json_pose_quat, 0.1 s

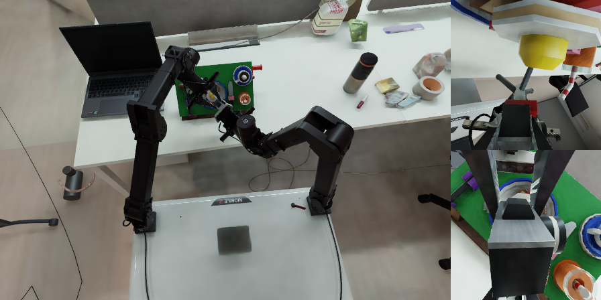R 367 -24 99, 89 34 -30, 45 -75 48, 14. L 394 18 133, -26 -63 -73, 57 -71 41, 26. Camera -198 31 886, 46 -3 -89, -10 -100 -2
{"right": {"position": [0.367, -0.024, 0.099], "rotation": [0.046, 0.727, 0.350, 0.589], "gripper": 0.014}, "left": {"position": [0.394, 0.018, 0.133], "rotation": [0.290, 0.897, 0.248, -0.223], "gripper": 0.026}}

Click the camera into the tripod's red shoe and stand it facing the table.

{"right": {"position": [0.366, -0.024, 0.099], "rotation": [0.047, 0.728, 0.350, 0.588], "gripper": 0.027}, "left": {"rotation": [0.289, 0.897, 0.248, -0.223], "gripper": 0.000}}
